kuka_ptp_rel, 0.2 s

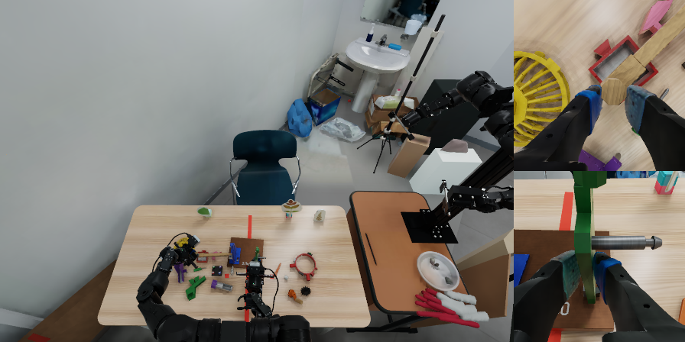R joints 2 1 -39 64 23 -38 20, 343 -59 99, 96 -8 -25, -8 -100 2, 8. L joints -47 -42 67 41 -45 -39 20, 378 236 69, 36 -34 -87, -70 -72 -1, 18. Camera -68 -62 1273, 62 0 -78, -1 -100 -1

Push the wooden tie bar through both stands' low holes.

R: GRIP(0.0)
L: PTP_REL {A1 0.05, A2 0.50, A3 0.14, A4 -0.78, A5 0.29, A6 -0.05, A7 -0.44}
L: GRIP(0.0)
